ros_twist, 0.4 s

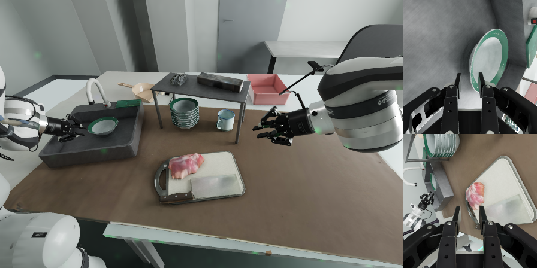R 402 -129 239, 34 72 -60, -26 -55 -80, 30. L 520 693 81, 63 -29 -72, 65 -30 70, 30. Camera -73 3 623, 75 11 -65, 12 -99 -2

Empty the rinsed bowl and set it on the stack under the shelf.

right_twist: {linear: {x: 0.000, y: 0.000, z: 0.000}, angular: {x: 0.00, y: 0.00, z: 0.00}}
right_gripper: {position: 0.030}
left_twist: {linear: {x: 0.007, y: -0.007, z: -0.013}, angular: {x: -0.01, y: -0.04, z: 0.00}}
left_gripper: {position: 0.030}
